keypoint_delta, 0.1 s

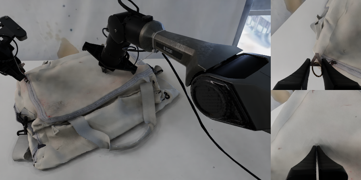R -98 322 510, -35 80 48, 89 45 -11, 0. L -346 286 458, -2 83 56, 75 39 -54, 22. Camera 449, -1 63 78, 100 1 0

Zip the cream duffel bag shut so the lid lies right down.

R496508497504505493504504492 L485493517475492511510508488
